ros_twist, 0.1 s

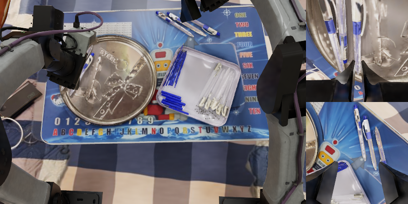R 511 -73 99, 27 54 -80, 65 -71 -26, 73. L 321 246 26, 22 -12 -97, -38 -92 2, 11. Camera 53 8 733, 30 3 -95, 4 -100 -2

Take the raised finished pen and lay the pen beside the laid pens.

right_twist: {linear: {x: -0.036, y: 0.048, z: 0.044}, angular: {x: 0.30, y: 0.26, z: -0.31}}
right_gripper: {position: 0.074}
left_twist: {linear: {x: 0.011, y: -0.019, z: 0.125}, angular: {x: -0.37, y: 0.04, z: 0.25}}
left_gripper: {position: 0.000}
